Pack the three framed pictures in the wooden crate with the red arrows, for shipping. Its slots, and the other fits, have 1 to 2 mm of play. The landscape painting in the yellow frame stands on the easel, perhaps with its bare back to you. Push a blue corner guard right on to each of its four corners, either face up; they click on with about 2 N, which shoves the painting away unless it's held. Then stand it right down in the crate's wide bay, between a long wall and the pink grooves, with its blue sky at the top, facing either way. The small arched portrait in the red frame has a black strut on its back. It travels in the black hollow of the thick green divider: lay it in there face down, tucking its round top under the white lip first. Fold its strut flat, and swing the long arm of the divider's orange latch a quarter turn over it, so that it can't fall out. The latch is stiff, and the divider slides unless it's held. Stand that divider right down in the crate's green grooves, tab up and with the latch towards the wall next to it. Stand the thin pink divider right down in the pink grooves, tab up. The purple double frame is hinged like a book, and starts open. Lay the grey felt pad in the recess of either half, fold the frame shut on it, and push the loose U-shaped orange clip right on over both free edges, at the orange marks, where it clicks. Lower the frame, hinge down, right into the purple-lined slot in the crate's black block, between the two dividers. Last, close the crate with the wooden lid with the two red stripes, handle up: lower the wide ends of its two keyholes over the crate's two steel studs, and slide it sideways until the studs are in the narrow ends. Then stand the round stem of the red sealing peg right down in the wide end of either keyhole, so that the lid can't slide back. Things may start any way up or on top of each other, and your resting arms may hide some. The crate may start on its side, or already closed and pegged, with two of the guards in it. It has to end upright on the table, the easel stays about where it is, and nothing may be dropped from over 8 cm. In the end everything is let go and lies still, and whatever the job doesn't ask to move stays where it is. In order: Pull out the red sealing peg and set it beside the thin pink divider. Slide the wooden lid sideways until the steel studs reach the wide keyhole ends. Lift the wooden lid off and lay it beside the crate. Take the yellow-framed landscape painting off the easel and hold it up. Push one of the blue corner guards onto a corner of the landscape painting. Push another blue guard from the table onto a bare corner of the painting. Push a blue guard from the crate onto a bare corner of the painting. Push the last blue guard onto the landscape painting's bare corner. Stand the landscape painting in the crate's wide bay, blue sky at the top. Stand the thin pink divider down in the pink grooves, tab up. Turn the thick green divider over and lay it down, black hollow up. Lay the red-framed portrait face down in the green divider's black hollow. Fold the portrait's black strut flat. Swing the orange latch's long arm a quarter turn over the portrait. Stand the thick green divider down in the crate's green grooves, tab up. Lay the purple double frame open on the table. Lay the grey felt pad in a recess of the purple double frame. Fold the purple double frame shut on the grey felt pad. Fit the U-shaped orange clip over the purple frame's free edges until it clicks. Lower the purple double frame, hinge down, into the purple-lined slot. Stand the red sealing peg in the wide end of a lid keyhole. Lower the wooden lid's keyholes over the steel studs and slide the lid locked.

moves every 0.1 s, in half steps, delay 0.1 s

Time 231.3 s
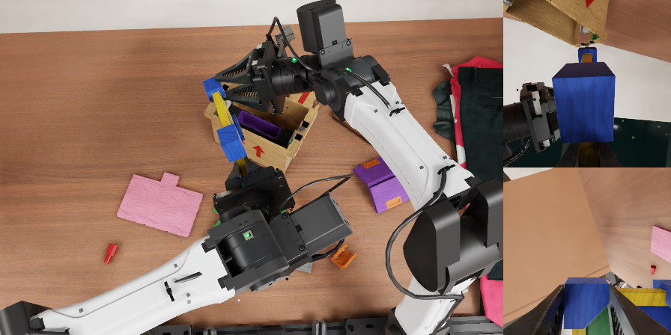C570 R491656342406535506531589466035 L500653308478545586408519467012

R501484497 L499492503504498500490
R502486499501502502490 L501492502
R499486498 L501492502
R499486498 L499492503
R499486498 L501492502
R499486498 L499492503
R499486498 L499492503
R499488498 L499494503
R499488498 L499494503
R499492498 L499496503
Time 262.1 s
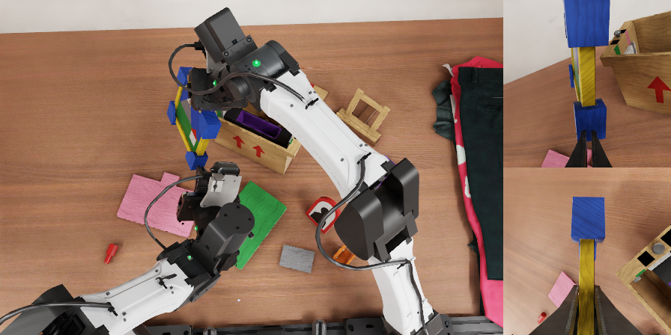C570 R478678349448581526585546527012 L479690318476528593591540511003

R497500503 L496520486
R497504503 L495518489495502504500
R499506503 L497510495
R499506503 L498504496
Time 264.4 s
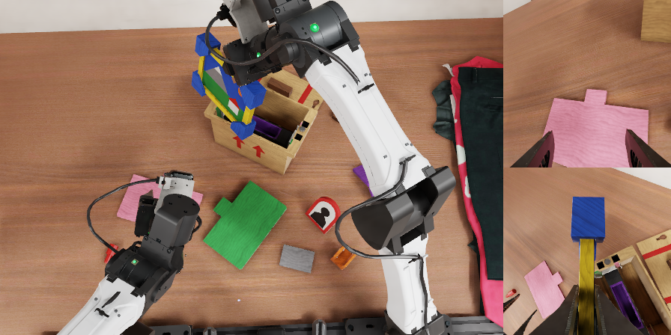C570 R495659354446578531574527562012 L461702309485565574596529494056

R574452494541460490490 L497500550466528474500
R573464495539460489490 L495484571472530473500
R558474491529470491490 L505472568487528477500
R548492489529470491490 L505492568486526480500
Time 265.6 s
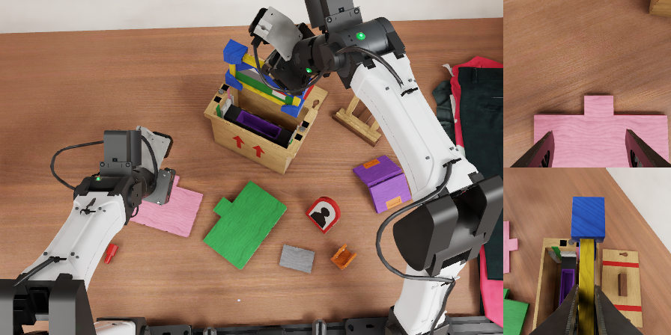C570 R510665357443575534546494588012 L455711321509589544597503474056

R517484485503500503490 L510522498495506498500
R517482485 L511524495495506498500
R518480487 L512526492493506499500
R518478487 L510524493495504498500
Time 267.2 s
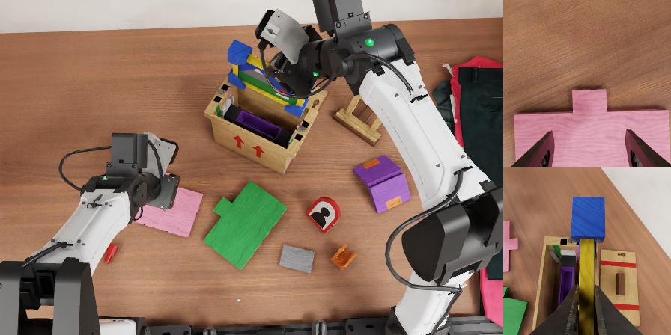C570 R512663355442573536546493588012 L457716319511591539596501472056

R500506500 L500496504
R500506500 L499496503
R500506500 L500496504
R501506502 L500496504
L499496503
L499496503
L499496503
R500518504495498498490 L499496503
R497532508492498497490 L499496503
R495530509492498497490 L499496503
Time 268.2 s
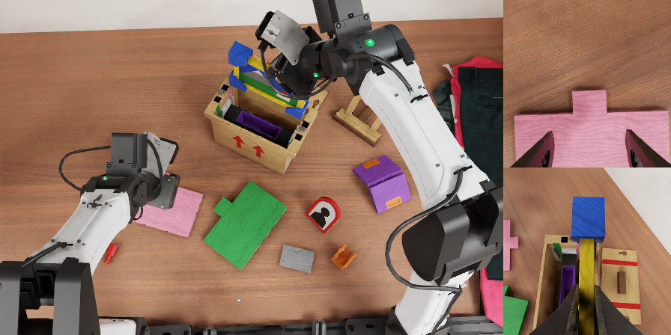C570 R512664355442574535546494588012 L457716319511591539596501472056

R494530511495498498490 L500496504
R494526511497498497490 L499496503
R494530511495500498490
R495536513494500496490
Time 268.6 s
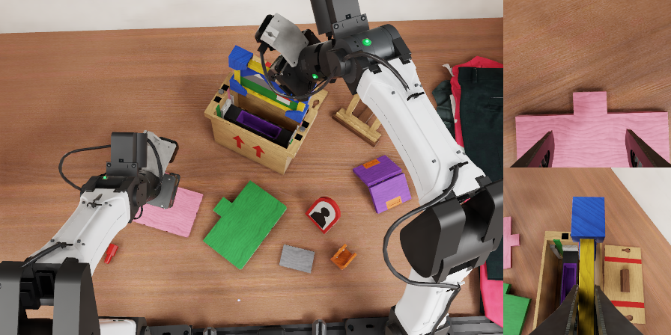C570 R512667355443575533546496589012 L457716320511591540596501472056

R495538513494500496490
R497538512494500496490
R499534512494500496490
R500520509497500497490
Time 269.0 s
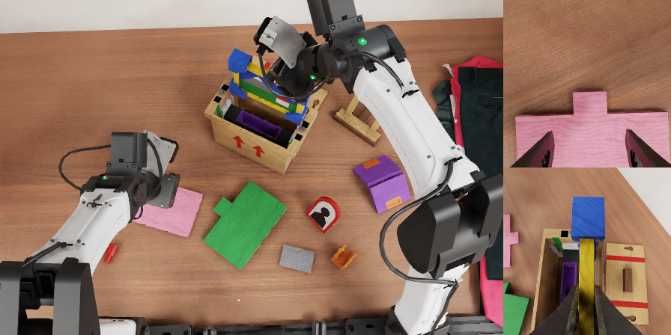C570 R512670356443576531546497589012 L457716320511591540596501472056

R502508508499500498490
R502506508
R502506508
R502506508
R502506508
R502506508
R501506506
R501504506
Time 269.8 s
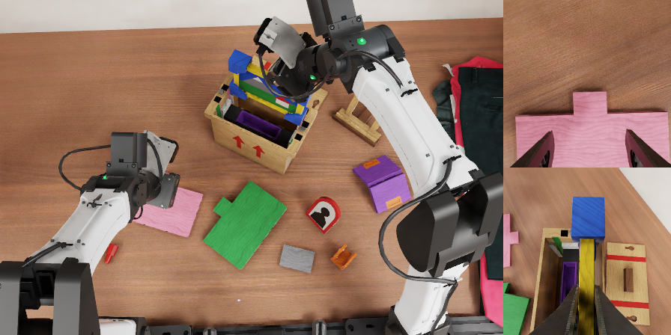C570 R512670356443576531546498589012 L457716320511591540596501472056

R501502506
R501500506
R500498504
hold
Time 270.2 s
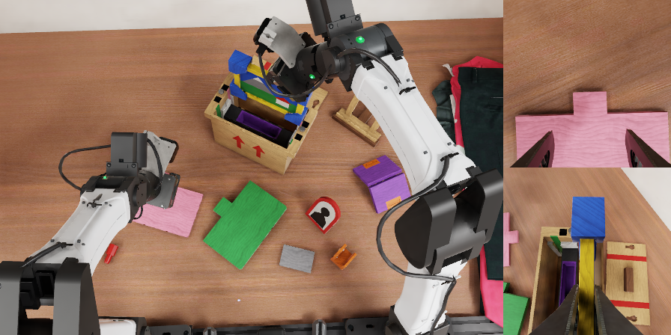C570 R512671356444577530546498589012 L457716320511591540596501472056

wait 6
R498488501503500503490
R497476503506500504490
R499478507505500502490
R501480511
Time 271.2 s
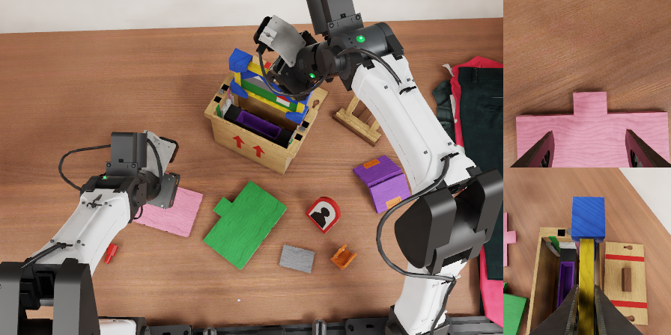C570 R512669357444576532546496589012 L457716320511591540596501472056

R500496509
R502512508497498499490
R502522508
R502524508495498498490
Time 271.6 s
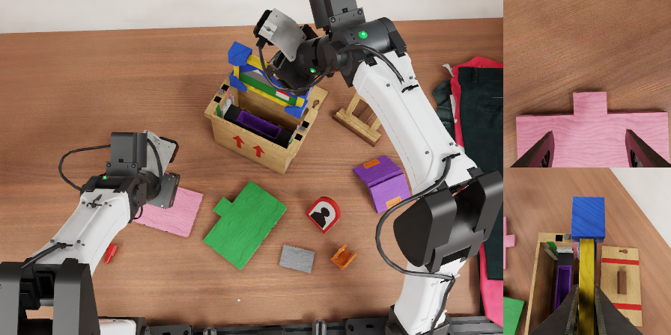C570 R512668358443576532546496589012 L457716320511591540596501472056

R502526508
R502530508495500498490
R502534508495500498490
R500540509494500496490
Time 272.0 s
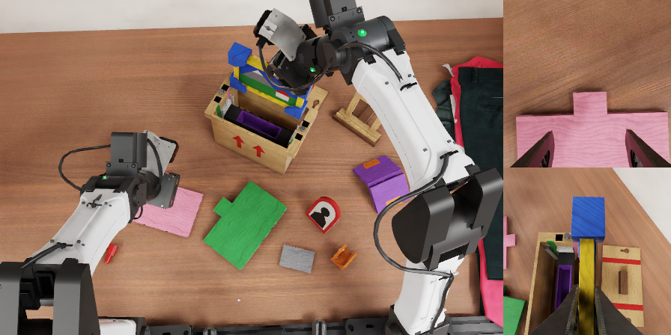C570 R512668358443576532546497589012 L457716320511591540596501472056

R501546506492500497490
R501552506491500495490
R500558504490500493490
R500560504489500494490
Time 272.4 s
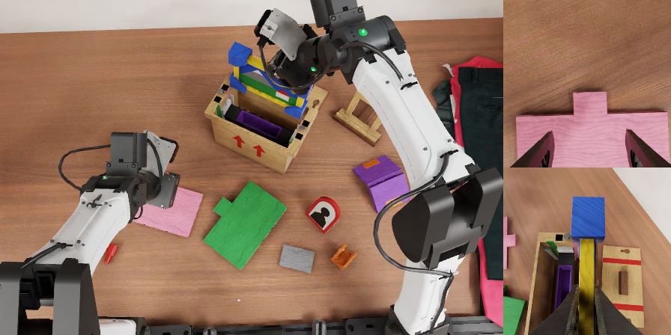C570 R512668359443576532545497589012 L457716320511591540596501472056

R502560504489500494490
R500560504489500494490
R500560504490502493490
R500560504490502493490
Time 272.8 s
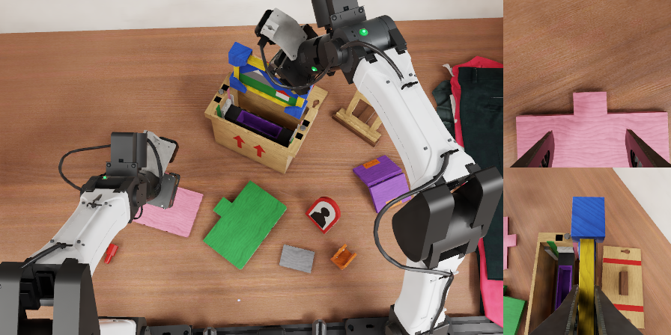C570 R512668359442575531545498589012 L457716320511591540596501472056

R501560502490502492490
R504558498488502492490
R506554495489504490490
R509552496489504490490
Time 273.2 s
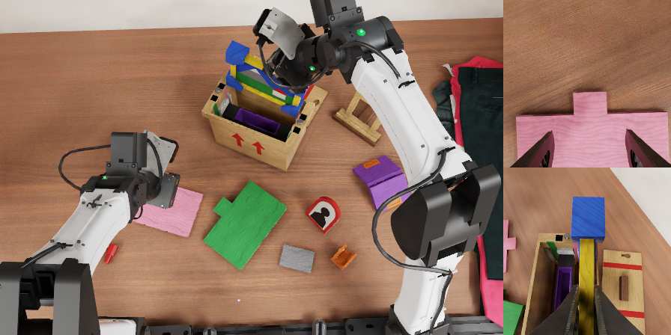C570 R510669360440574531544498590012 L457716320511591540596501472056

R511552495488504488490
R511550495488504488490
R511550495488504488490
R511550495488504488490
R511550495488504488490
R511550495488504488490
R511550495488504488490
R511550495488504488490
R511550495488504488490
R500500500500500500490
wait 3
R507502497
R513500494
R515500493
R516500492
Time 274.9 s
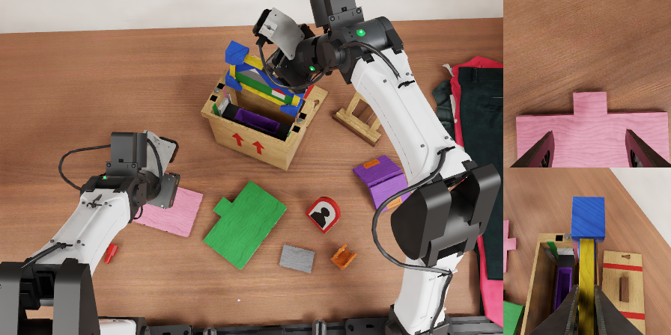C570 R510669360439573531543498590012 L457716320511591540596501472056

R517500490
R518498487
R520496486
R522492485
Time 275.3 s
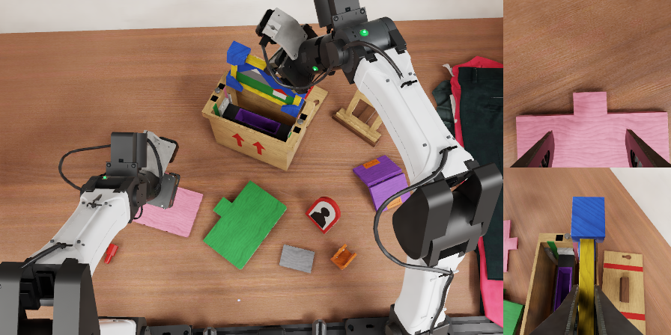C570 R512669360438573530543499590012 L457716320511591540596501472056

R520492486
R519492484
R517492485
R514492487
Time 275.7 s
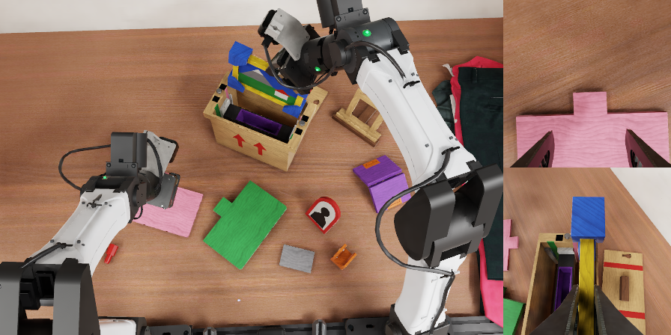C570 R512669359438573530543499590012 L457716320511591540596501472056

R512492488
R512492488
R510494489
R506494493
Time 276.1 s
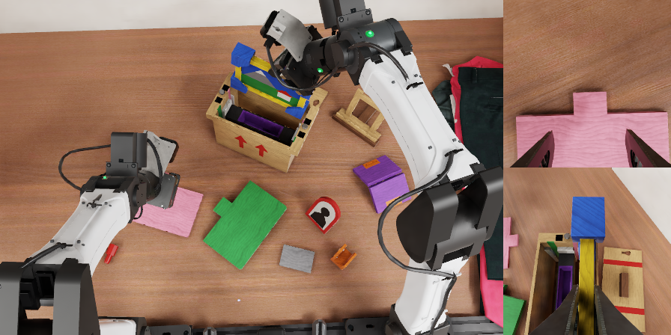C570 R513669359439573530543499590012 L457716320511591540596501472056

R504494494
R503492497
R502492499
R495478503504498505490
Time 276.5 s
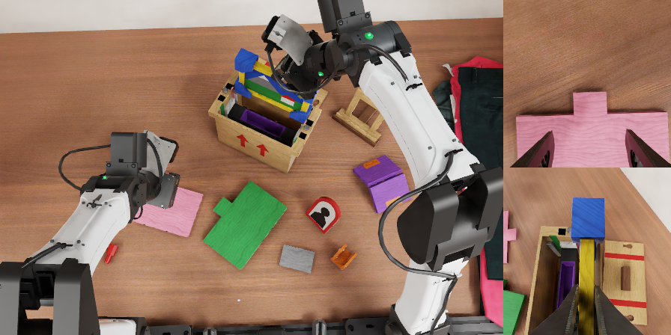C570 R515672358442576530544499590012 L457716320511591540596501472056

R492474502505496506490
R492474502505496506490
R492474502505496506490
R492476502505496506490
R492476502505496506490
R492478502505496506490
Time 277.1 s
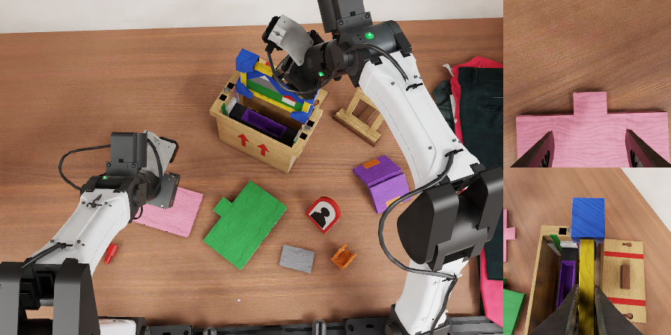C570 R515671358443576530545499589012 L457716320511591540596501472056

R492482502504496505490
R494486501
R496490500
R496496500
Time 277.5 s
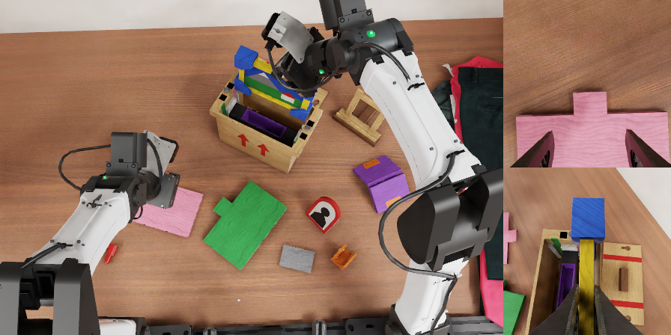C570 R515669358441575530544498590012 L457716320511591540596501472056

R497496499
R497496499
R497496499
R497496499
R497496499
R497496499
R497498499
R497498499
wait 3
R501500502500502500490
R502500504500506500490
R504502505499508498490
R507502506499510498490
R508504507498510496490
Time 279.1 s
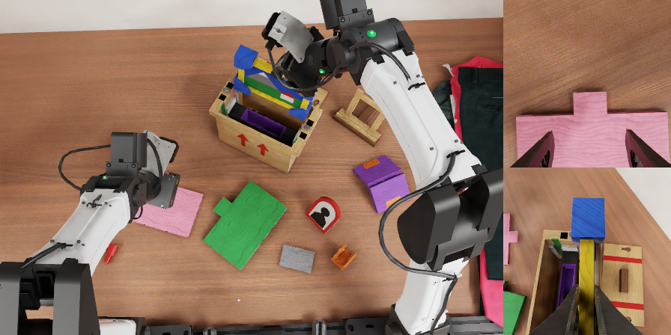C570 R514669358441575530544498590012 L457716320511591540596501472056

R510504507498510496490
R509514509496510495490
R507526510495508494490
R508536512492508493490
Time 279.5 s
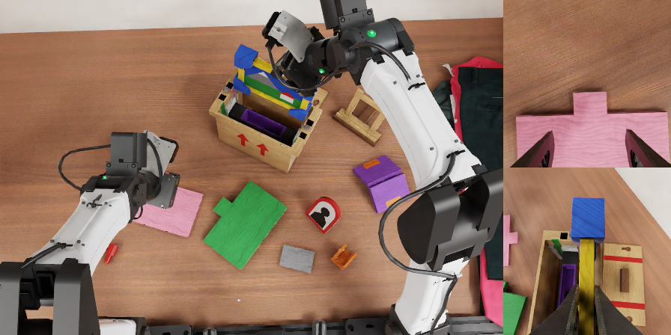C570 R514669358441575530545499590012 L457716320511591540596501472056

R507548515490508493490
R507556515488508492490
R506566517487508491490
R506566517487508491490
R506570517485508491490
R507570515484508490490
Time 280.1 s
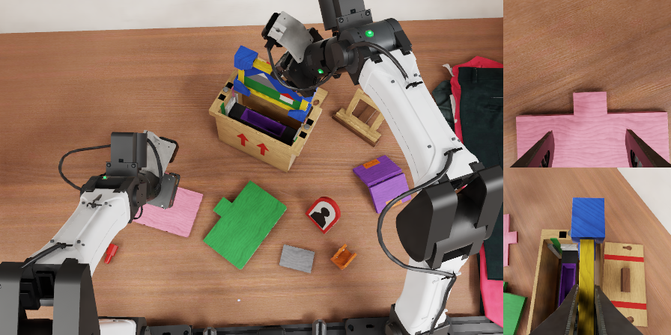C570 R514671358441575529545500589012 L457716320511591540596501472056

R506568513486506489490
R507548510490506492490
R507534506492504493490
R507536506492504493490
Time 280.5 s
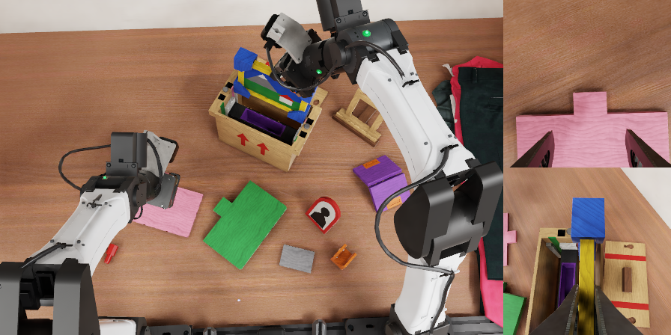C570 R514672359441576529545501589012 L457716320511591540596501472056

R507536506492504493490
R507536506492504493490
R507536506492504493490
R507536506492506493490
R507534506492504493490
R507534506492504493490
R507534506495504494490
R506532504495504494490
R506532504495504494490
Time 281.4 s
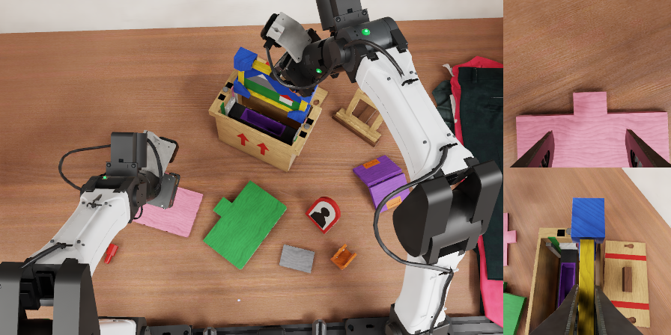C570 R514673359441576528545502589012 L457716320511591540596501472056

R505532502495504494490
R504530500495502494490
R506530499495500494490
R505528497496500495490
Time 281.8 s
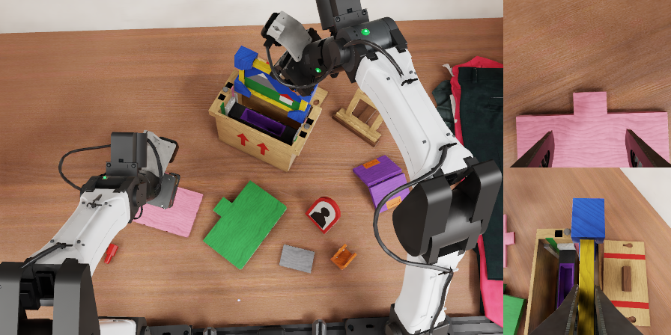C570 R514673360442576529547502588012 L457716320511591540596501472056

R505528497496500495490
R505528497495500494490
R505528497495500494490
R505528496496498495490
R505526496496498495490
R505526496495498494490
R505526496495498494490
R505526496496498495490
R505526496496498495490
R505526496495498494490
R506502495502500495490
R506478495508500498490
R506476493508498498490
R506474493508498498490
R503476492508496498490
R503478492508496498490
R504484494506496499490
R504490494505496497490
R504492494505496497490
R505492496505496497490
R504490494505496497490
R504492494505496497490
R505490496505496497490
R505492496505496497490
R505492496505498497490
R504492494
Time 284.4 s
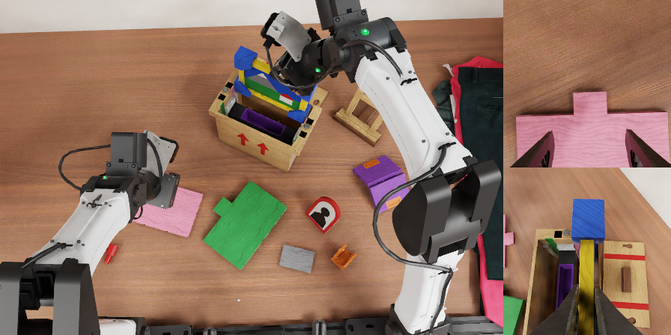C570 R514673360441576529546502589012 L457716320511591540596501472056

R502492495
R503492497
R503492497
R504492498
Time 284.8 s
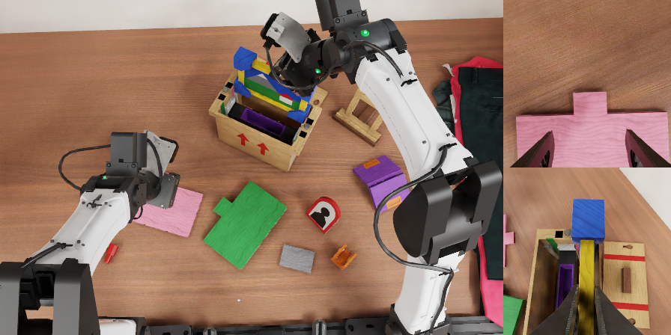C570 R514673360441576529546501589012 L457716320511591540596501472056

R504492498
R504492500
R504492500
R504492500
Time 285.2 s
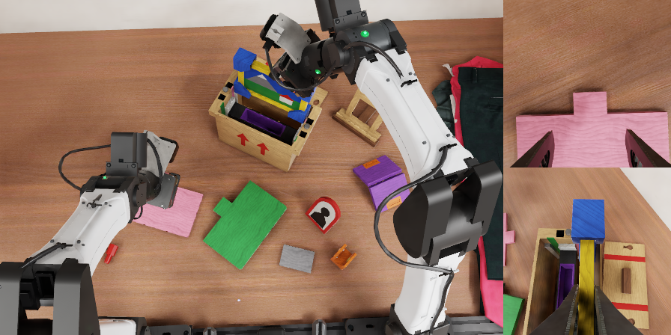C570 R514673359441576529545501589012 L457716320511591540596501472056

R503492501
R502492499
R500492500
R497488499
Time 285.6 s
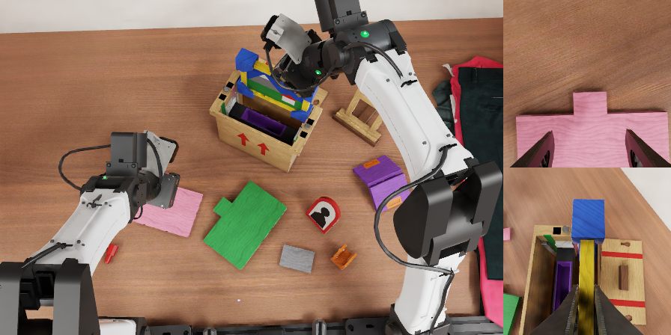C570 R515674360443577530546499589012 L457716320511591540596501472056

R497486497
R497486499
R486488493500498504490
R477488489498496505490
R477494489498496505490
R483500492
R483510492
R483522492
R486530493499498503490
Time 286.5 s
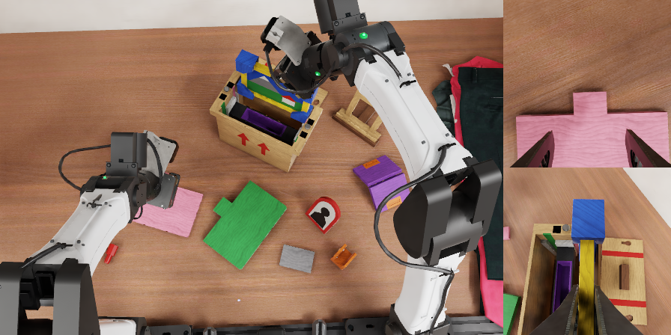C570 R515676360444577529546500589012 L457716320511591540596501472056

R486532493
R486520493
R488516492499500503490
R488512492
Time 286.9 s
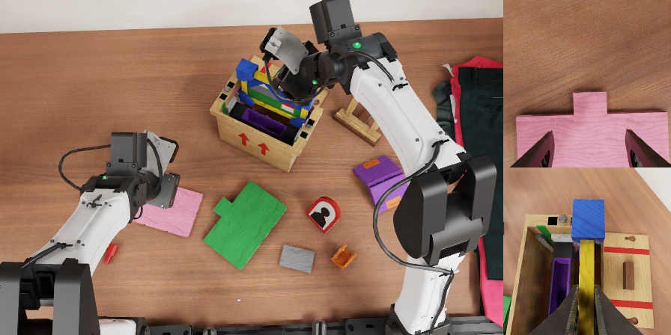C570 R515683360444578529546500589012 L457716320511591540596501472056

R489514494
R489508494
R491506495
R495506498501502502490
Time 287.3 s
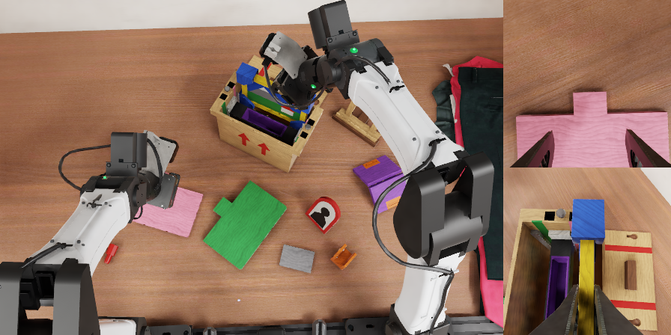C570 R515685360445578529546499589012 L457716320511591540596501472056

R497506499
R500506500
hold
R497500497
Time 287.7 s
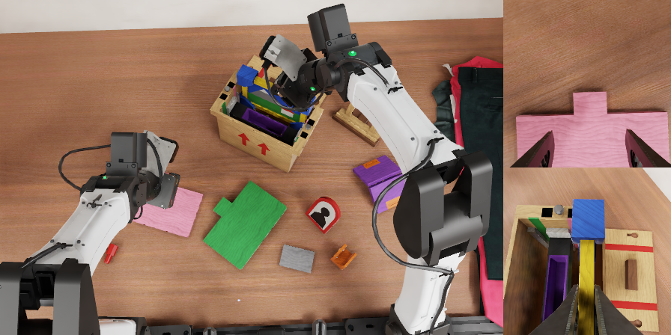C570 R515687360445578530546499589012 L457716320511591540596501472056

R497498497
R497498497
R497496497
R497496497
R497496497
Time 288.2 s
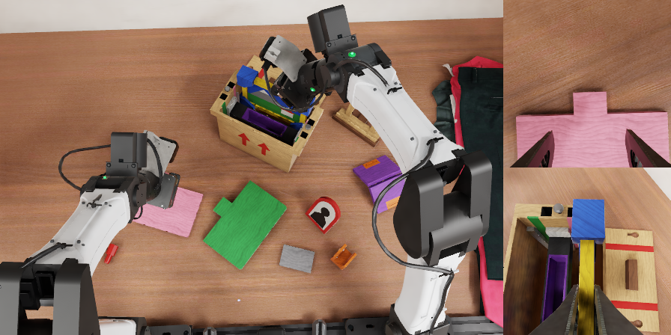C570 R515688360445578530546499589012 L457716320511591540596501472056

R497496497
R497496497
R497496497
R497496499
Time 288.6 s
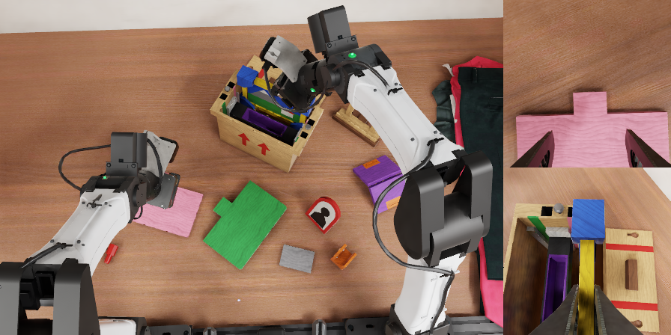C570 R515688360445578530546499589012 L457716320511591540596501472056

R497496499
R497496499
R497496499
R495498498
R495498498
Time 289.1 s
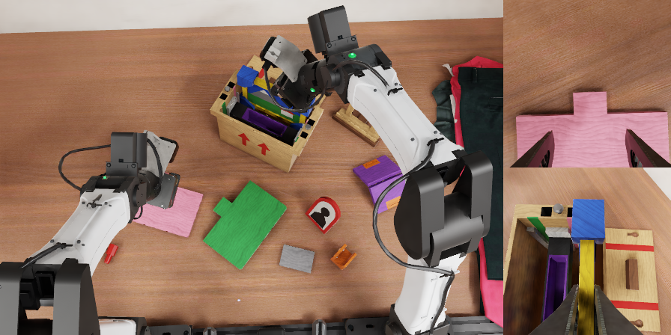C570 R515688360445578530547499588012 L457716320511591540596501472056

R496520500498500501490
R497542499495500498490
R505546502
R512546508495502498490
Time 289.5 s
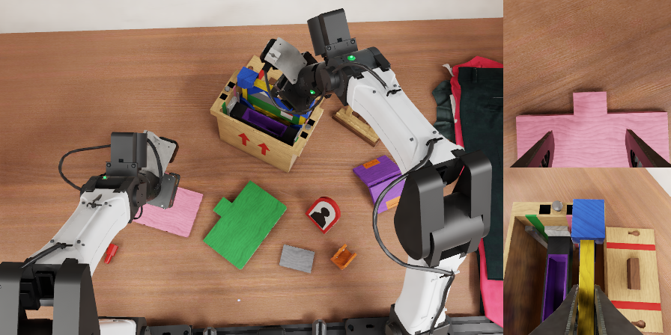C570 R515689360445578530547500588012 L457716320511591540596501472056

R510552507
R507558506
R509560505
R509560505495502498490
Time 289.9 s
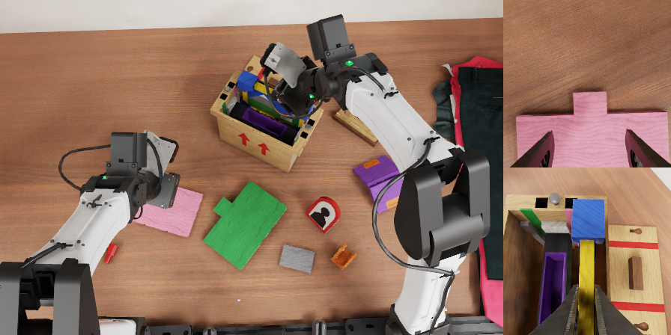C570 R515692359445577530548499588012 L457716320511591540596501472056

R510556507495504498490
R510552507495504498490
R510548507495502498490
R503536503497500499490
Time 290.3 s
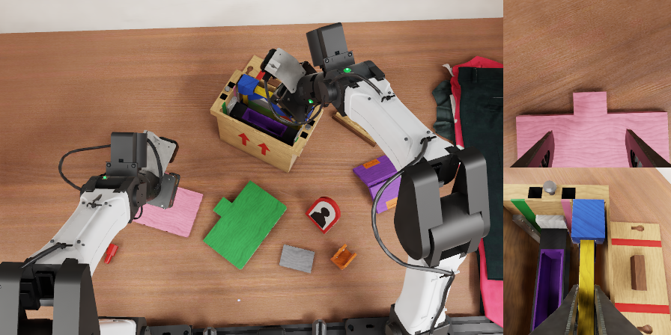C570 R515696360445577532548499588012 L457716320511591540596501472056

R496526500499498498490
R496522500
R498520501
R499520503
